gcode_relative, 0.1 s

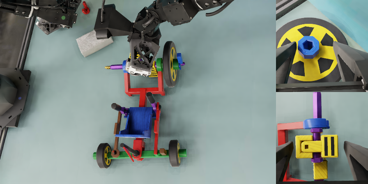R 84 10 86, -6 49 -87, 100 -1 -7, 67. L 298 320 56, 58 63 -52, 75 -66 4, 48. Camera -244 -205 707, 34 29 -89, 10 -96 -27

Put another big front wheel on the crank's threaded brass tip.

T2 G91 G1 X0.0 Y0.0 Z0.0 A0.0 B0.0 C0.0 S47.3
